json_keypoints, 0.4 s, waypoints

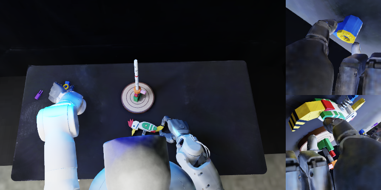R 352 -92 68, 18 46 -87, -94 34 -2, 25, tips -46 -77 200, -44 -110 200, -26 -75 100, -5 -78 94, 13 -85 83. L 580 391 30, 50 -5 -87, 11 99 1, 43, tips -47 71 198, -47 123 199, -25 76 99, -4 79 94, 15 84 84. Camera 67 -8 1231, 36 0 -93, -1 -100 -1
{"right": {"points": [330.1, -146.7, 172.0, 373.3, -99.6, 68.0, 331.2, -84.4, 67.0], "thumb": [-46.1, -77.2, 200.2], "index": [-43.9, -109.8, 199.8], "middle": [-25.7, -75.5, 100.0], "ring": [-4.7, -78.0, 93.8], "little": [13.4, -84.8, 83.4]}, "left": {"points": [520.9, 397.0, 133.9, 583.9, 422.8, 30.1, 577.1, 360.1, 29.6], "thumb": [-46.5, 70.8, 197.8], "index": [-46.6, 123.3, 198.9], "middle": [-24.5, 76.5, 99.5], "ring": [-4.3, 78.6, 94.1], "little": [14.8, 84.2, 84.0]}}

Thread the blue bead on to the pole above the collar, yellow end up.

{"right": {"points": [330.2, -146.8, 172.0, 374.2, -100.0, 68.0, 330.4, -84.3, 67.0], "index": [-43.8, -109.5, 199.7], "middle": [-25.7, -75.4, 100.1], "little": [13.4, -84.9, 83.4]}, "left": {"points": [522.3, 396.6, 128.5, 585.1, 421.6, 24.6, 578.5, 360.2, 24.2], "thumb": [-46.6, 70.7, 197.8]}}
